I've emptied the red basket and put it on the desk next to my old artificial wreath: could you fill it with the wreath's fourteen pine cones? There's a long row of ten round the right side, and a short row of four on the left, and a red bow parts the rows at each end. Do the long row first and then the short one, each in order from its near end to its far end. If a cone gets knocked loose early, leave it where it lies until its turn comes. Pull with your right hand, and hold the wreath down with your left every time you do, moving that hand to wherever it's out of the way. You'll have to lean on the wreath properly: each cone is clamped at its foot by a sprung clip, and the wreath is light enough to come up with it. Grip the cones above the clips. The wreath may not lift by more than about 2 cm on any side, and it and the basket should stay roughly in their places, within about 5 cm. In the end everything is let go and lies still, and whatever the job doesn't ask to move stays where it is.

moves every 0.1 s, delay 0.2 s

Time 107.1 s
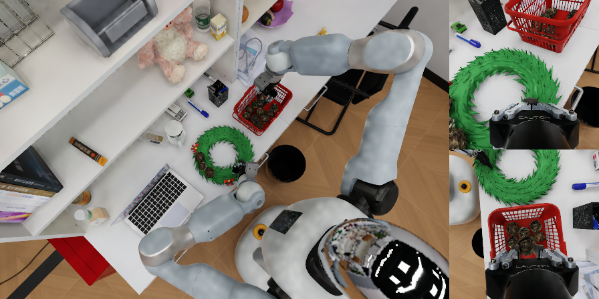C574 R540770378490599496427495568030e600634345 L517800322491579560598519489000e450716229

R513501515
R506501505
R502501500
R502501500
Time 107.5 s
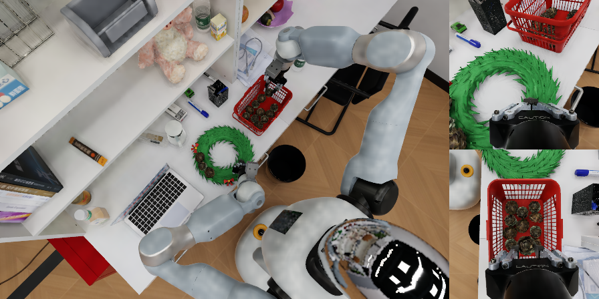C574 R548770388490599497422494562030e603637347 L517800322491579560598519489000e450716229

R502501500
R502501500
R502501500
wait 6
R501512500
R501524500
R501546499
R499561500
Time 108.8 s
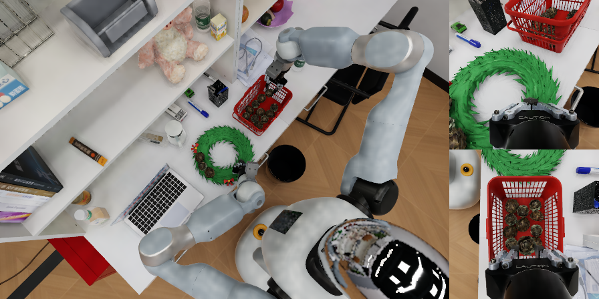C574 R549773389490599497422494563030e602639348 L517800322491579560598519489000e450716229

R501560497
R500550498
R497534500
R497525500
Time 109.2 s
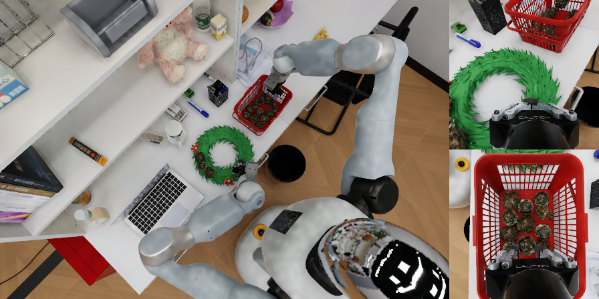C574 R549795388490599497422494563030e596650354 L517800322491579560598519489000e450716229

R496511501500500500514
R497503500500500500508
R495499501500500500506
R496499500
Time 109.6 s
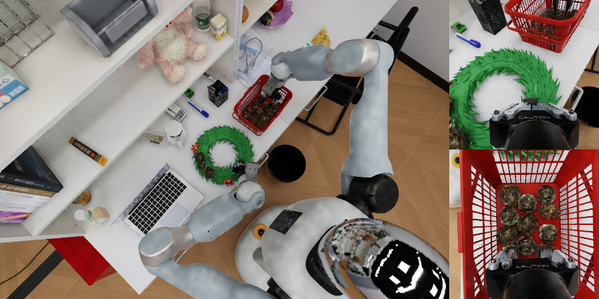C574 R550803388491599496422495563035e592657356 L517800322491579560598519489000e450716229

R496499500
R497499500
R497499500
R498499500
hold
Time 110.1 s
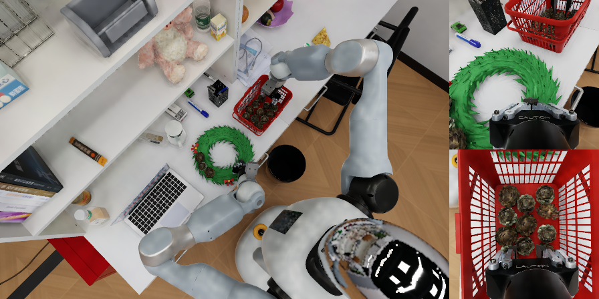C574 R549803388491599496422495563038e592656356 L517800322491579560598519489000e450716229

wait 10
R500488500500501501500
R500476500500503501500
R501454501500506501500
R502439499500508501500
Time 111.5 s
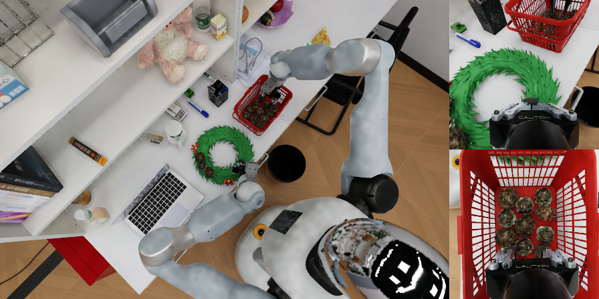C574 R548800388490599496423495564038e593654355 L517800322491579560598519489000e450716229

R491436491500510502500
R484442479500512503500
R471467460499514503505
R462488448499515503505
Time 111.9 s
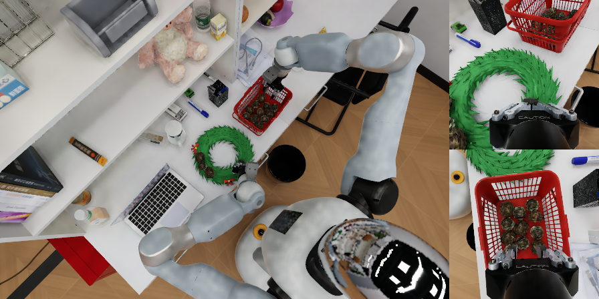C574 R546777386488599498432493573038e602641349 L517800322491579560598519489000e450716229

R458500439498514502508
R457500441498514502506
R456501441499513503508
R458502441499513502505
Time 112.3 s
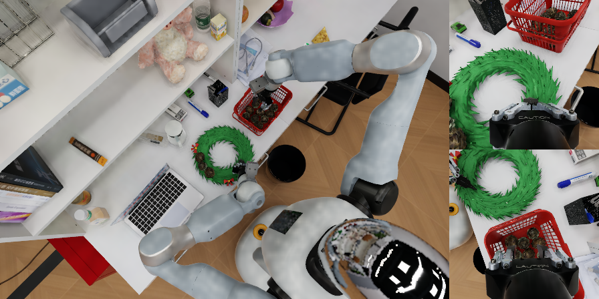C574 R530771368484599500452492588045e602635345 L517800322491579560598519489000e450716229

R458503439498513502507e460490493
R457503441498514502505e450486488
R460507444500514502505
R460510444500515502500
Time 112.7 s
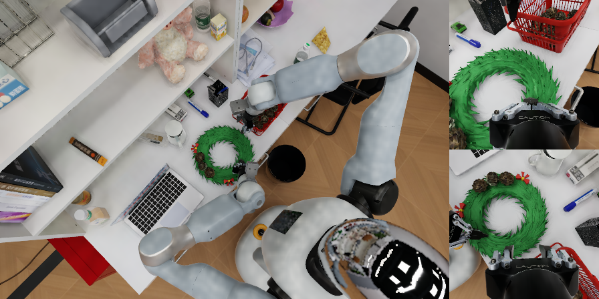C574 R512771345480598502474492596053e591634344 L517800322491579560598519489000e450716229

R461513441498516502500e441499483
R458514443498516503500e437502479
R462519449500516502500
R462522450499516502500
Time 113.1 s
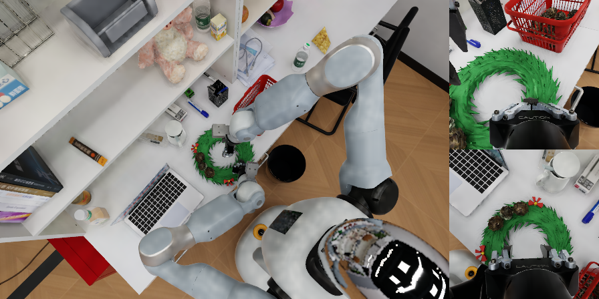C574 R494774323477597506500493600056e570633339 L517800322491579560598519489000e450716229

R474524464499511502500e466538506
R484525479500507501500e482542516
R494517491499505500500
R497506496
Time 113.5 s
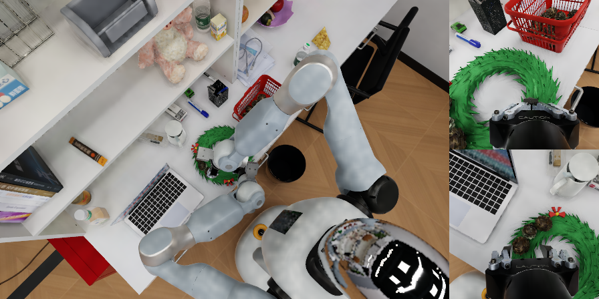C574 R482783307477597511519493598056e552641336 L517800322491579560598519489000e450716229

R499500501
R500500501
hold
hold
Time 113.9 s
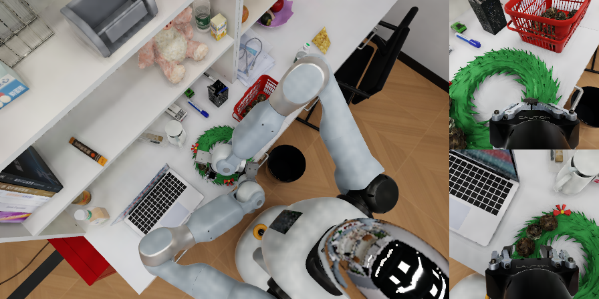C574 R481785306477597511522494597056e550648339 L517800322491579560598519489000e450716229

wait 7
R500507500 L499500501
R500513500 L499502500
R501519501e503529516 L499503499
R501521500e505535519 L499505498
R501520497499500500495 L499506498
R500516498499499500495 L499508497
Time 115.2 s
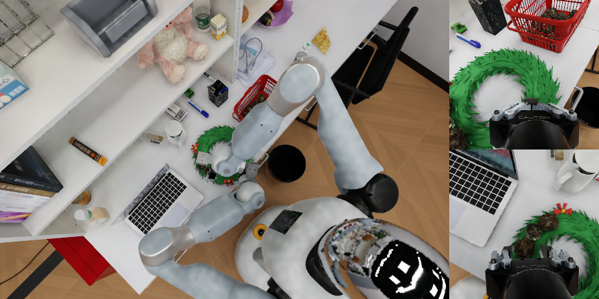C574 R481791306477597512522494597056e550653341 L517800322491579561598519489000e450716229

R499509501500500500463e503514506 L499507497
R500504501500500500465e504510506 L499507496
R499500499500500501475 L499507496
R500500501500500500480 L499507496
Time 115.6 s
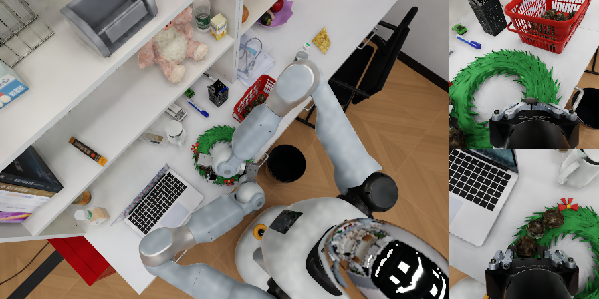C574 R481796306477597511522494597041e550661344 L517800322491578561598519490000e450716229

R500500501500500500480 L499507496
R500500501500500500480 L499507496
R500493501 L499507496
R500486501 L499507496
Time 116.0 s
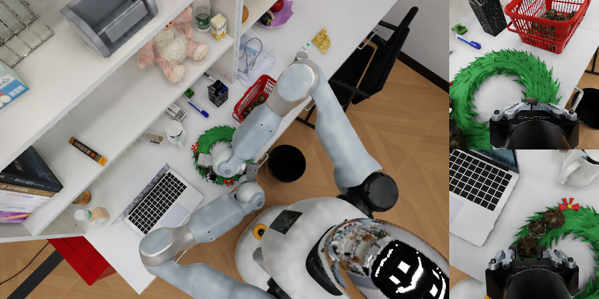C574 R481796305477597511522495597039e551662345 L517800322491578561598519490000e450716229

R500479501 L499507496
R500477500e515497507 L499507496
R504466505501497500490e525489509 L499505497
R508456509500495499490 L498503498
